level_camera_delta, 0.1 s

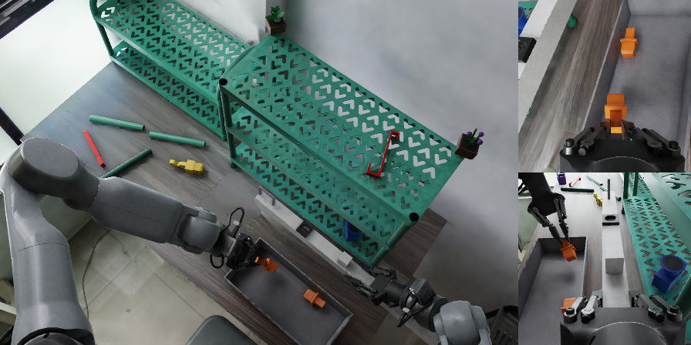R 232 1181 289, -58 64 51, 66 0 75, 34. L 2 1249 334, 52 85 -1, -42 24 -87, 17. Camera 1320, 0 90 43, 100 0 0

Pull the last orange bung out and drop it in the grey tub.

R500501499500499501466 L502508507502499501483
